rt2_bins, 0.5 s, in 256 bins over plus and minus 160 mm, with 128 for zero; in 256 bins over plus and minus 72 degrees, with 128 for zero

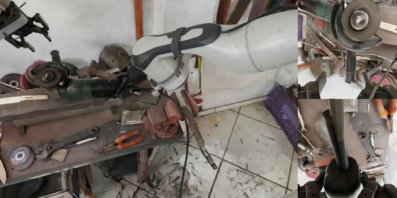R 577 73 211, 15 70 -70, -98 21 0, 70. L 743 306 333, 3 -35 -94, -18 92 -35, 69. Camera -5 65 926, 58 -13 -81, -21 -98 0

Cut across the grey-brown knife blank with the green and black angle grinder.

0 129 128 128 128 128 129 164 128 128 128 128 128 128 54
